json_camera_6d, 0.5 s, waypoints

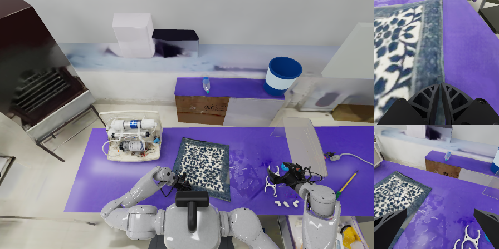R 451 219 945, -25 -32 91, 94 -31 15, 89. L 25 428 1227, 66 54 52, -25 81 -52, 9. Camera 1276, -2 -55 -84
{"right": {"position": [0.451, 0.219, 0.945], "rotation": [-0.232, -0.895, -0.381, 0.939, -0.308, 0.153], "gripper": 0.089}, "left": {"position": [0.025, 0.428, 1.227], "rotation": [0.707, -0.217, -0.673, -0.249, 0.814, -0.524], "gripper": 0.009}}

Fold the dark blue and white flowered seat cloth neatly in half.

{"right": {"position": [0.451, 0.219, 0.945], "rotation": [-0.232, -0.895, -0.381, 0.939, -0.308, 0.153], "gripper": 0.089}, "left": {"position": [0.025, 0.392, 1.182], "rotation": [0.707, -0.217, -0.673, -0.249, 0.814, -0.524], "gripper": 0.000}}
